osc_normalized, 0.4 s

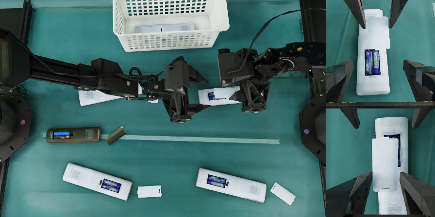R 84 -170 80, -4 37 -93, 100 7 -2, 27. L 77 -102 74, 7 -90 -42, -100 -7 -1, 55. Camera -164 3 809, 26 0 -96, 1 -100 0

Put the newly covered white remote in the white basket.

[0.036, -0.009, -0.081, 0.016, -0.011, 0.028, 0.28, 0.031, -0.001, -0.061, 0.072, 0.012, 0.025, -1.00]
